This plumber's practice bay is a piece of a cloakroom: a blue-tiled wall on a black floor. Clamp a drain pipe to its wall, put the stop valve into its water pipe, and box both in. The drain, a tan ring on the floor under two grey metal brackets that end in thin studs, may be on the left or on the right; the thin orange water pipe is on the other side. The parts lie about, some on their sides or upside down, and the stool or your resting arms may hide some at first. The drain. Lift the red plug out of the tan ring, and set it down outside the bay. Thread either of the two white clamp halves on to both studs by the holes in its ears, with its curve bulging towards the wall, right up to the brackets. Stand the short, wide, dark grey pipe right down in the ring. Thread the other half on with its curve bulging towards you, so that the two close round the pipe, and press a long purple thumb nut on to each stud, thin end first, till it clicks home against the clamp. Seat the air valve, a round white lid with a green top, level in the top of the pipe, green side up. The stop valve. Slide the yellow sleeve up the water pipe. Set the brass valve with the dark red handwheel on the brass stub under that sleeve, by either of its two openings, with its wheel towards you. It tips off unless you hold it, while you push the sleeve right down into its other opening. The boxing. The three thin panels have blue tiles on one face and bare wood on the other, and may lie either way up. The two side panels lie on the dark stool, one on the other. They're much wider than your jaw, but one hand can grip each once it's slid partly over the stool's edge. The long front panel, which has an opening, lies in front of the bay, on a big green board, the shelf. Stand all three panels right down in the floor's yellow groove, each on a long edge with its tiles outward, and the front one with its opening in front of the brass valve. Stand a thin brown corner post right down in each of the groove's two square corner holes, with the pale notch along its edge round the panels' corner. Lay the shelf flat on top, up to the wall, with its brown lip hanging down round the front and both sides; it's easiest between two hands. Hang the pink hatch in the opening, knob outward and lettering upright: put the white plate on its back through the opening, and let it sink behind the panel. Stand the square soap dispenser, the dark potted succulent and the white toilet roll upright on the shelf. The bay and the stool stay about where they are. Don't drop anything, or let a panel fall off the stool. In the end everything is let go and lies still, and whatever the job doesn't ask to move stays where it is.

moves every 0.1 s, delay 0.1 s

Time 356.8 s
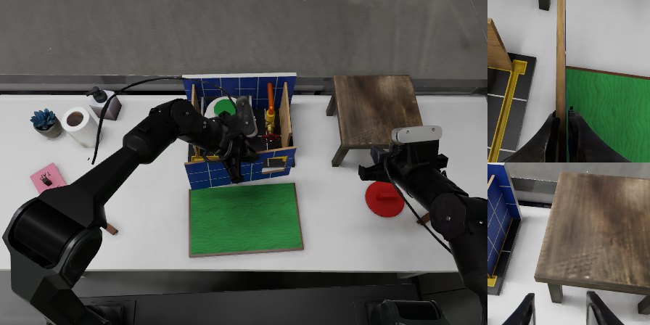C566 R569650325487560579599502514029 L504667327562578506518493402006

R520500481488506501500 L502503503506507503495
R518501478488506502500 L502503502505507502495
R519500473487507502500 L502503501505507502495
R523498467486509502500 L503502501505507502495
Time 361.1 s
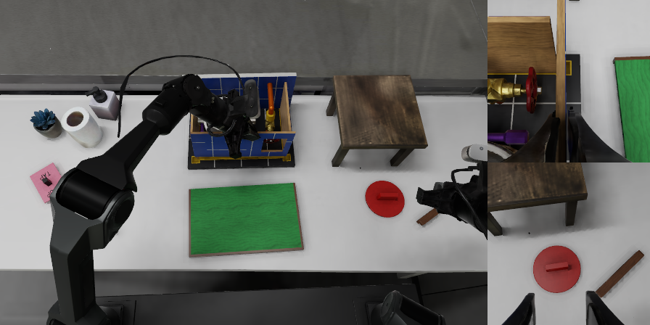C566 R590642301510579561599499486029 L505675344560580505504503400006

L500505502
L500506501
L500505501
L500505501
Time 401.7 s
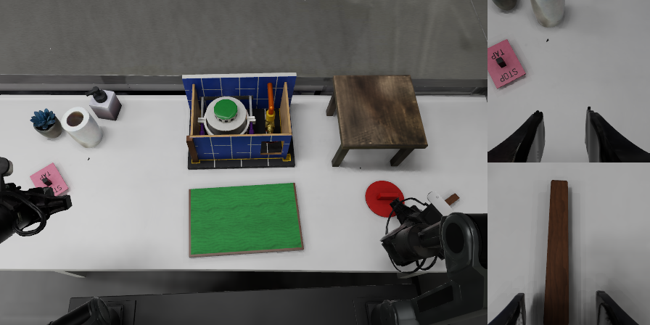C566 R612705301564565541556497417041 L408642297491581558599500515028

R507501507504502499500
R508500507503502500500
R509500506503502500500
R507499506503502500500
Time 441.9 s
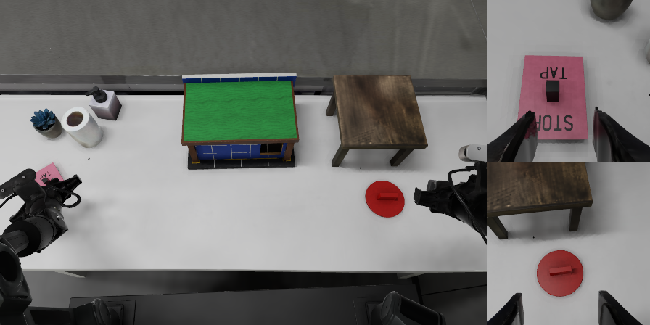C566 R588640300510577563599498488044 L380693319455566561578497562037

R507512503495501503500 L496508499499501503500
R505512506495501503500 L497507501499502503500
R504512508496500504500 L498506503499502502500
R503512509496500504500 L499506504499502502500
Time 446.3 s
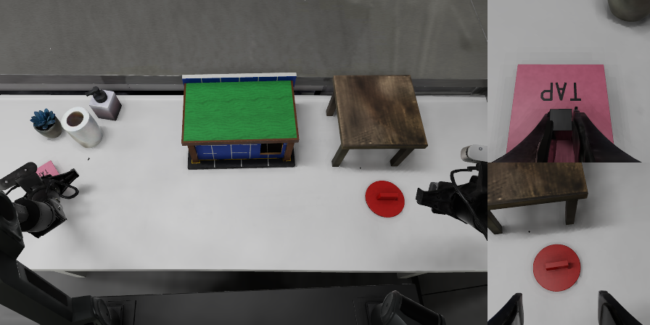C566 R590642300510579560599499486044 L371703328453564561579499562012

L526477505496512502490
L538484505494518503490
L544489505493521504490
L535498501493517503490
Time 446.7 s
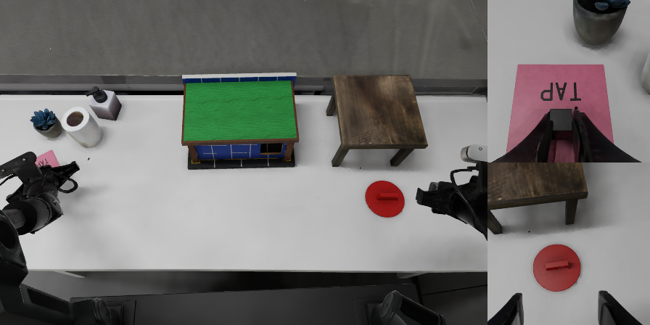C566 R590642300510579560599499486044 L375693331457563565583501555012

L536500499493518504490
L540499497493520505490
L532501497493516504490
L533501495493517505490
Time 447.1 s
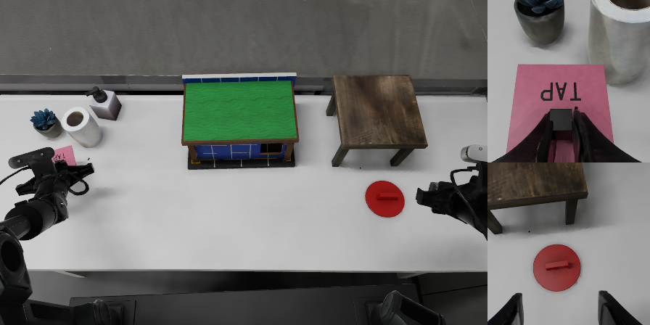C566 R590642300510579560599499486044 L388689332468563571593508535012

L537500493493519506490
L543499491492522508490
L544499489492524509490
L542500486492523510490
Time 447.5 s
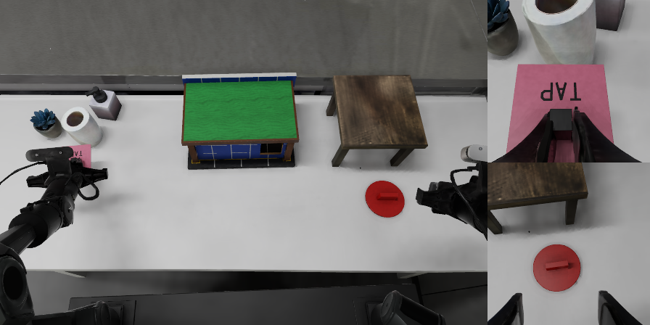C566 R590642300510579560599499486044 L399685332478564574598516515012

L540502484492523510490
L536502482492521511490
L532503481492520512490
L527504480492518514490
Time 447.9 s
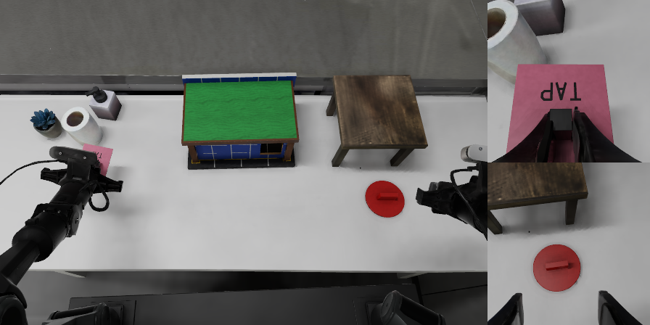C566 R590642300510579560599499486044 L411681329489564576595529489012

L522506479492517516490
L522510480491518516490
L524514481490518514490
L527518483488519512490
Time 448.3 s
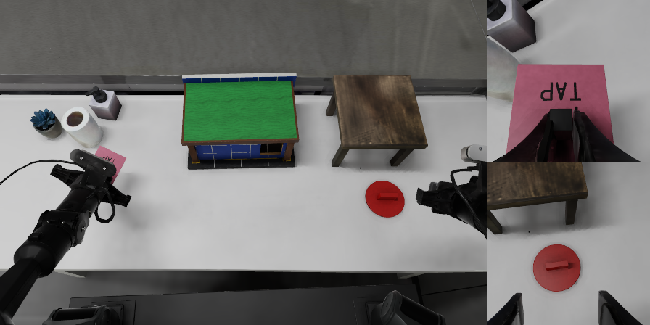C566 R590642300510579560599499486044 L418678325493565576586542471012

L529521485487519512490
L529521486487520512490
L529519488488521512490
L525518489489518511490
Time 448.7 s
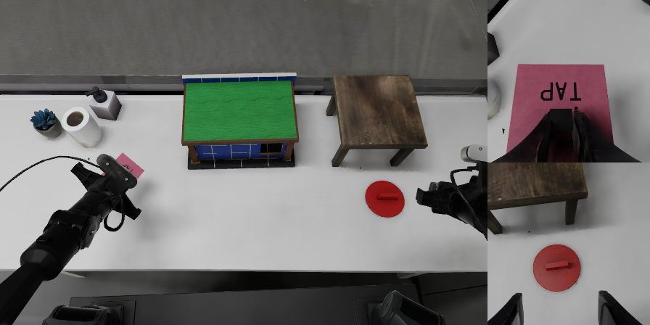C566 R590642300510579560599499486044 L429680321502571570570549448012

L521518489489515508490
L518519488489512506490
L517519488489512505490
L522520485488515507490
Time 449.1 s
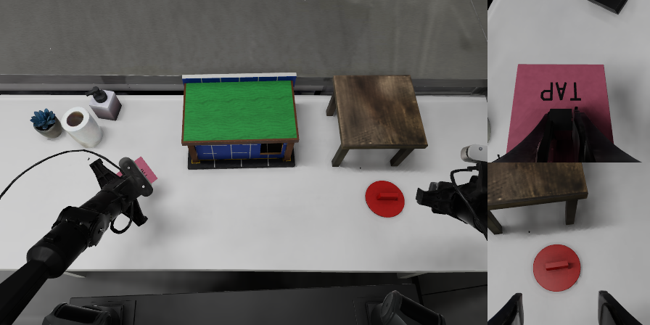C566 R590642300510579560599499486044 L436681319508575566554552434012

L527521482488519509490
L526521480488520511490
L523521480488520513490
L519520480489520515490
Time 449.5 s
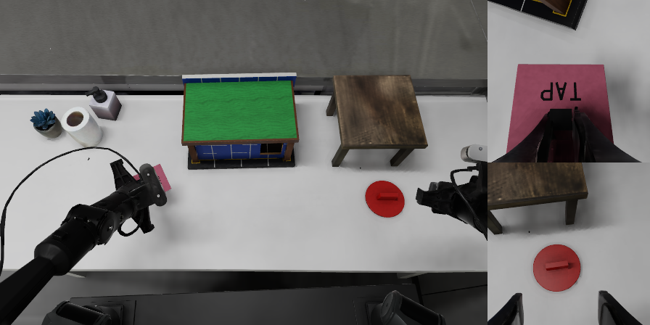C566 R590642300510579560599499486044 L445683316515579560536552422012

L516520480490521517490
L514520479490520517490
L512519479490519518490
L510518479491519519490
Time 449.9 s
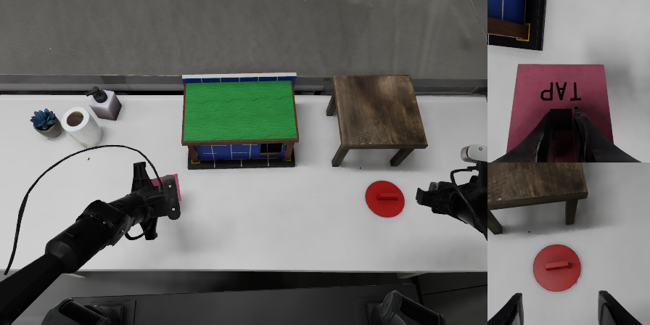C566 R590642300510579560599499486044 L451684313517583554513552416012

L507518480492519520490
L505517481493519520490
L504516481494518520490
L502515482495518521490
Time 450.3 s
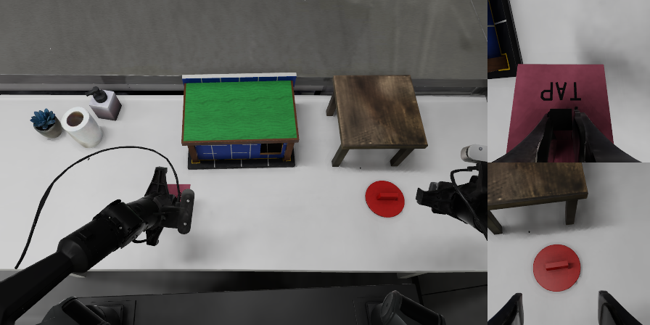C566 R590642300510579560599499486044 L457685308515587548483550415012

L501514483495518522490
L500513486496518523490
L500511488498518524490
L498511492498514521490
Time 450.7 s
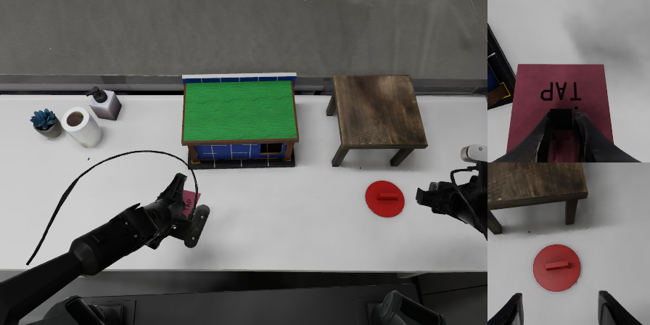C566 R590642300510579560599499486044 L462684306513588546461547421012

L495511496498509518490
L493512499498506516490
L493512500498505515490
L492512500498505515490
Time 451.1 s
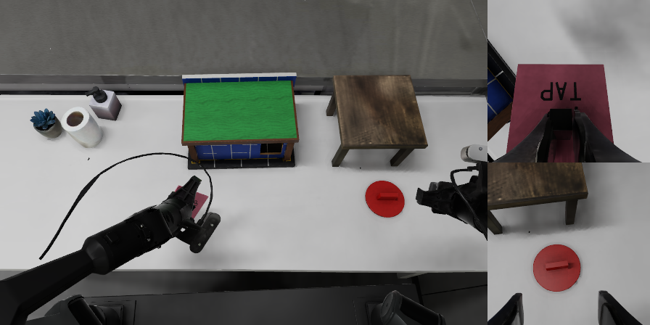C566 R590642300510579560599499486044 L466683306510588547444544430012

L492511500498504515490
L490511499498503514490
L487512498497501513490
L485513497497500512490
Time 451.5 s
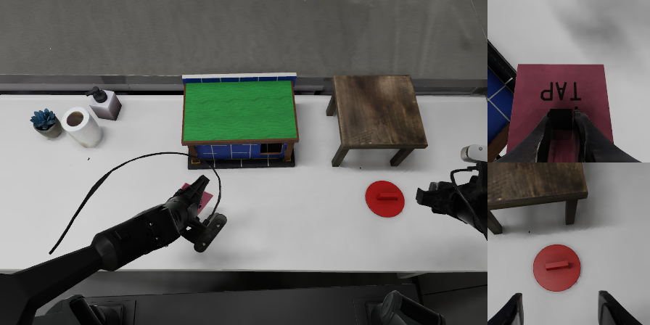C566 R590642300510579560599499486044 L469683307509588547439542433012

L484513496497499512490
L484512496497499511490
L484512497497498511490
L486510497497498509490
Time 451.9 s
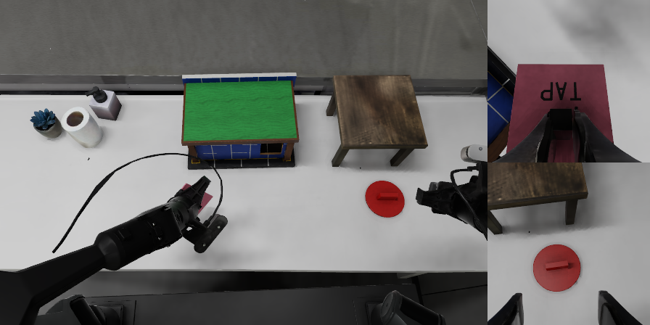C566 R590642300510579560599499486044 L468684307507588547437541434012

L490506498498498506490
L494503499499499503490
L497501499
L498501500
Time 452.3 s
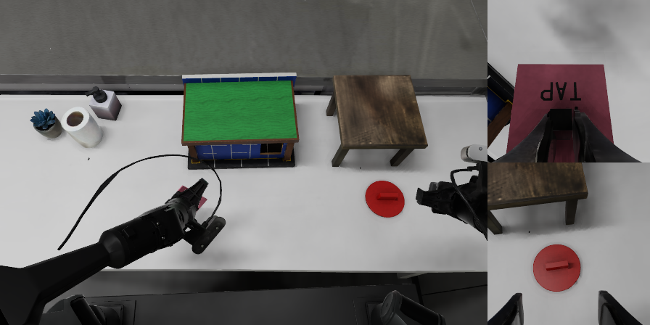C566 R590642300510579560599499486044 L465686306501589545435534432012

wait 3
L508499505501504504490
L517498510503509507490
L525496514505512509490
L528495516506514510490
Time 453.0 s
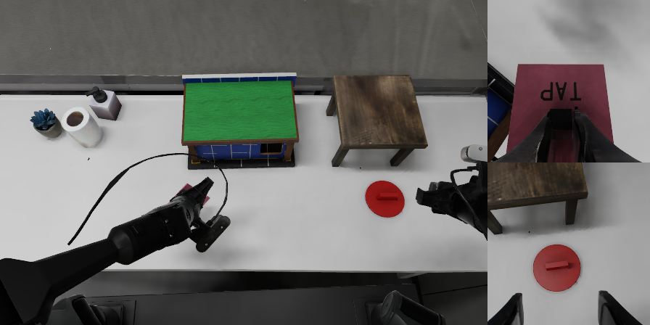C566 R590642300510579560599499486044 L468686308498589546430532436012

L526496515505513509490
L523496513505512509490
L522496511505511508490
L522495511506511508490
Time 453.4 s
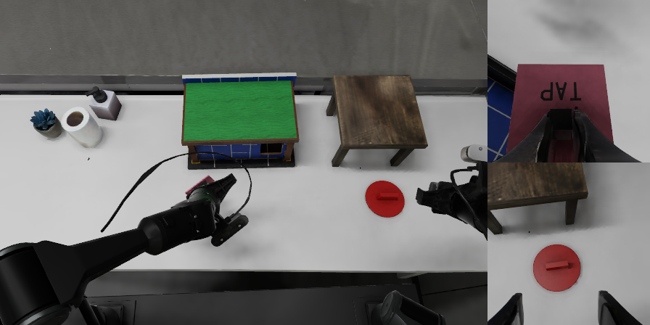C566 R590642300510579560599499486044 L476686313497587550421528446012

L522494511506511508490
L522493510506510508490
L520493509506509507490
L518493508506509507490
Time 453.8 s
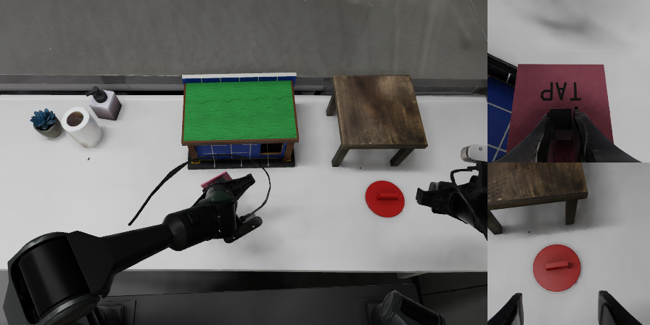C566 R590642300510579560599499486044 L484687316496584554413524457012

L516492508506508506490
L516491508506508506490
L516490507506508506490
L516490507506508506490
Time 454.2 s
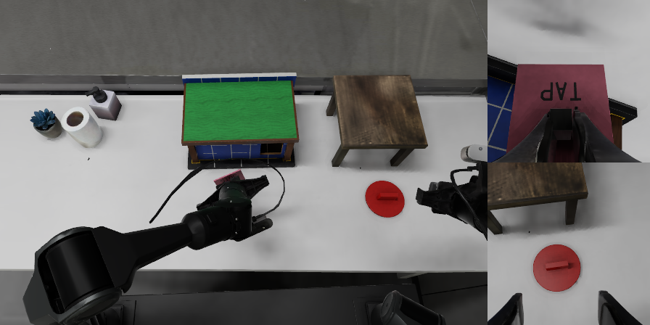C566 R590642300510579560599499486044 L492688319495581558408519466012

L515490506506507506490
L514489506506506505490
L512488506506506505490
L511488506506506505490
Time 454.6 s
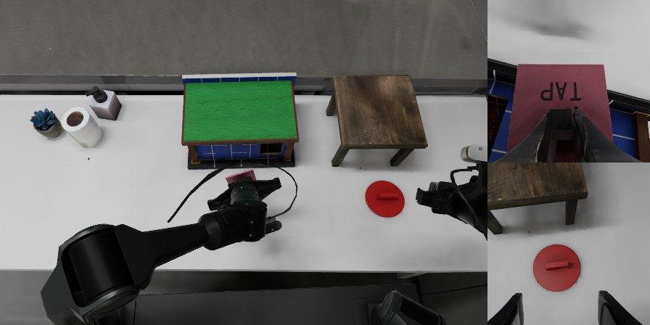C566 R590642300510579560599499486044 L498689320495579561405515474012

L511487505506506505490
L511487505506505504490
L511486505506505504490
L511485505507505504490
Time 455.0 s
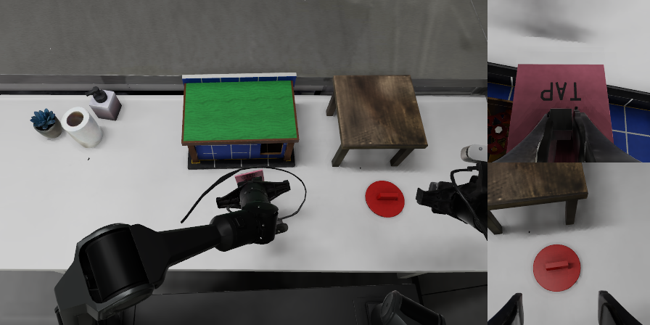C566 R590642300510579560599499486044 L502690321496577563403511479012

L511485505507505504490
L511484505507505504490
L511484506507505504490
L511483506507505504490
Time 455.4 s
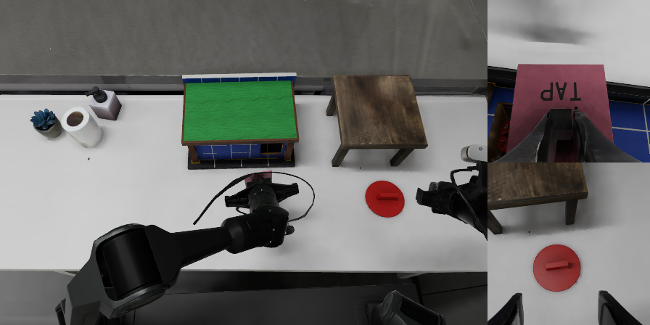C566 R590642300510579560599499486044 L507691322496575566402509484012

L511483505507505504490
L510482505507505504490
L511482504508505504490
L511481505508505504490
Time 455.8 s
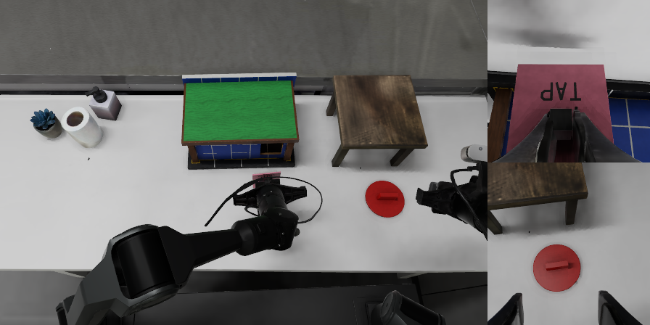C566 R590642300510579560599499486044 L511692322497573568401505490012

L509481509508504504490
L506480513507503503490
L501479516506502502490
L498479518505501501490
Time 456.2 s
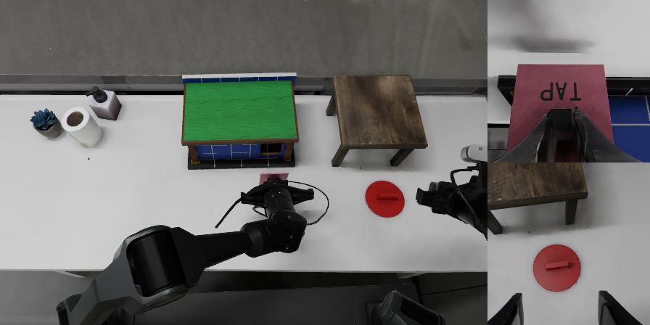C566 R590642300510579560599499486044 L516694323498571571400501496012

L497478519505500500490
L496478521505500500490
L497478516505500499490
L498478516505500499490
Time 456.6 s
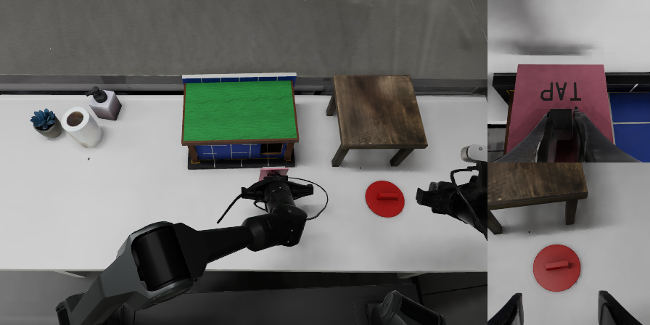C566 R590642300510579560599499486044 L516694326497570571400500496012

L499477515504501499490
L500477516504501499490
L499477516504501499490
L498478515504500498490
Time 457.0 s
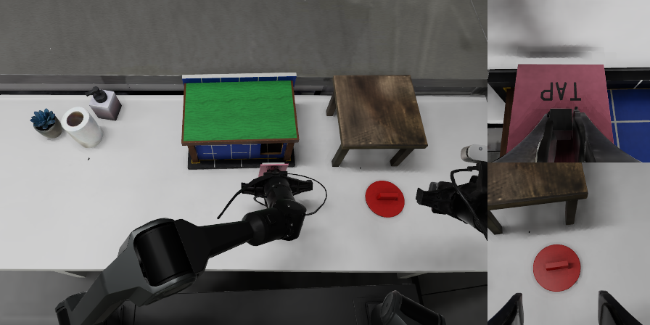C566 R590642300510579560599499486044 L516695330496570571400499496012

L498477515504500498490
L499477512504500498490
L499476510504500499490
L499475508504500499490
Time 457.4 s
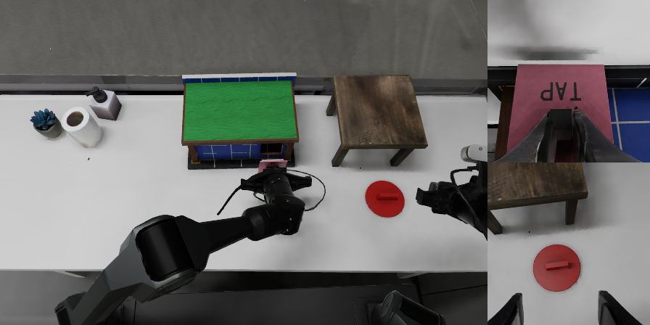C566 R590642300510579560599499486044 L515696332496570571400499496012

L499475507504500498490
L498475507504500498490
L497476507504500498490
L498478506504500499490
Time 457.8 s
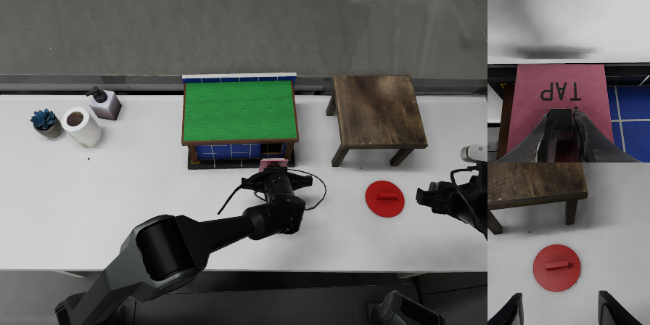C566 R590642300510579560599499486044 L516694333497570572400500496012

L498483504503500499490
L498491502
L498496501
L498499501
